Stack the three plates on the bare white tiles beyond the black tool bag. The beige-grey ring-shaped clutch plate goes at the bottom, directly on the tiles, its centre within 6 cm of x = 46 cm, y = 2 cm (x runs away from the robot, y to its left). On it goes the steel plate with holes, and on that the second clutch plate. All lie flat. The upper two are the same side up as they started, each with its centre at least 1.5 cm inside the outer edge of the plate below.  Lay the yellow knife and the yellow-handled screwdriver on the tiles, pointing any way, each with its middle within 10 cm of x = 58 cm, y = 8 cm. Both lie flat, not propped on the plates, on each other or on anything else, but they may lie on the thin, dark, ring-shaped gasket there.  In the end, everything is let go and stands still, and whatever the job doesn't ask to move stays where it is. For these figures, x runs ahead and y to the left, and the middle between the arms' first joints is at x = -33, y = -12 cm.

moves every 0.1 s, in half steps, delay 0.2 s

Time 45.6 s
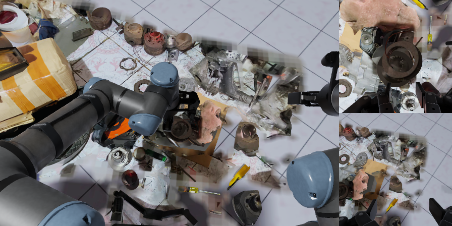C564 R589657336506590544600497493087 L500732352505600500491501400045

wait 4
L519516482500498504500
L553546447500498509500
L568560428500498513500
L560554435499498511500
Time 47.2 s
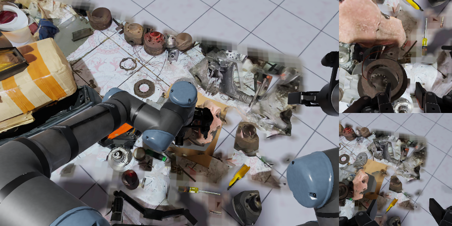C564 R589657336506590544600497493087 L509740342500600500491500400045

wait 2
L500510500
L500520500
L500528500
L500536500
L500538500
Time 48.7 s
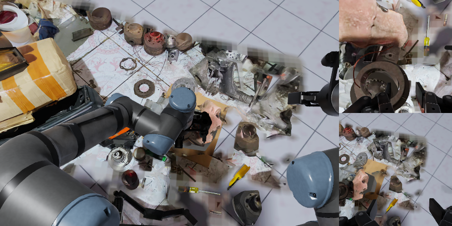C564 R589657336506590544600497493087 L509747342500600500491500400032

L500500500500500500480
L500500500500500500481
L500500500500500500481
hold
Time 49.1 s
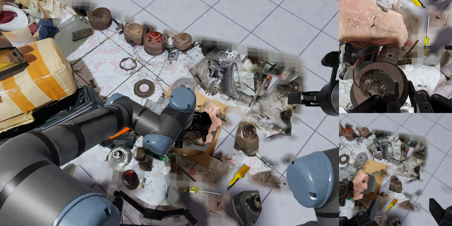C564 R589657336506590544600497493087 L509747342500600500491500400020

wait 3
L497494497
L493486492
L485486484
L481486480
L482490483
L481492480
L481494480
L480494482
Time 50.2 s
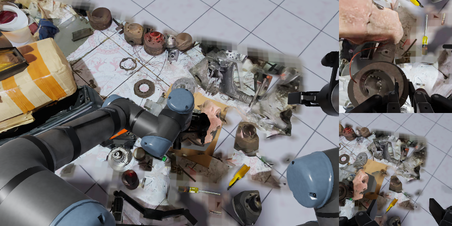C564 R589657336506590544600497493087 L507746340500600500491500400020

L480488482
L480482482
L480476482
L480470482
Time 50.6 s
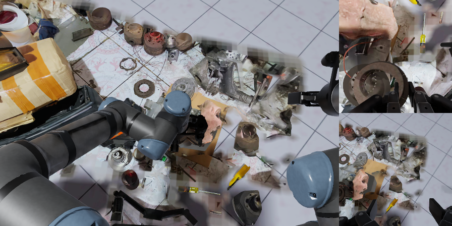C564 R589657336506590544600497493087 L505745338500600500491500400020

L480468482
L481464485
L486472487
L491480491
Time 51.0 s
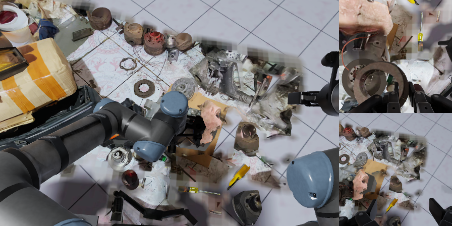C564 R589657336506590544600497493087 L503742336500600500491500400020

L494488495
L497494497
L496496498
hold
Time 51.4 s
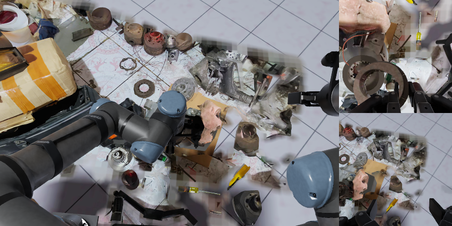C564 R589657336506590544600497493087 L501739335500600500491500400020

hold
hold
hold
hold
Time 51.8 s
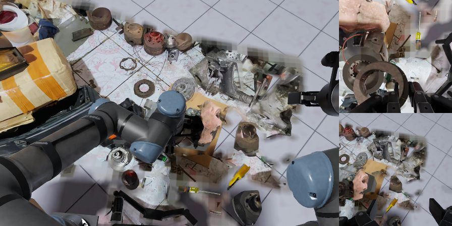C564 R589657336506590544600497493087 L501739335500600500491500400020

L492502512498490499490
L465502543495464491490
L425500582492432483490
L384498619489400475490
L353494639487378470490
L345490638487376470490
L364490614490396473490
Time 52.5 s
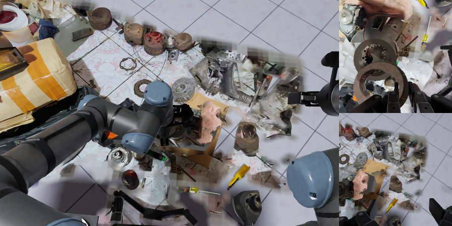C564 R589657336506590544600497493087 L489739347509600498528495404020

L403492577493428481490
L439494547496456489490
L469498525498476495490
L485498513499488497490
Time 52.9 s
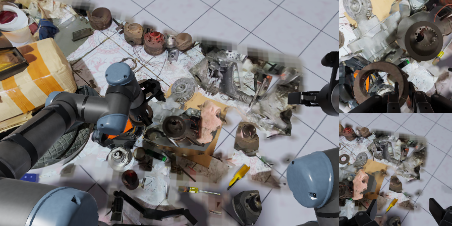C564 R589657336506590544600497493087 L476738358518598499557489419020

L493500506
hold
hold
hold
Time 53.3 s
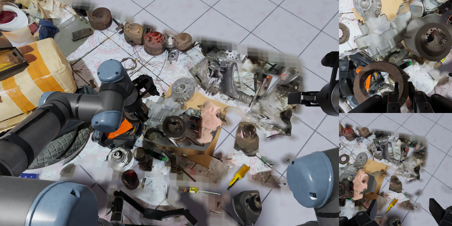C564 R589657336506590544600497493087 L474738359519598500561488422020

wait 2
L501500507
L502506529499496502490
L502514563498488504490
L504526605498478505490
L503542647494468508490
